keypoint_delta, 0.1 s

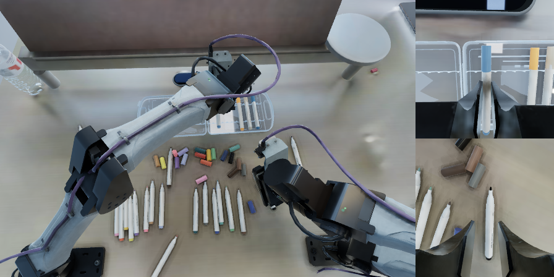R 156 600 97, -32 81 49, 88 6 47, 30. L 37 599 340, -1 78 63, 100 -3 6, 11. Camera 646, 1 94 35, 100 -1 0

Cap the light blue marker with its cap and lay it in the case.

R498512501516510496507507490 L498517499483505495504503495
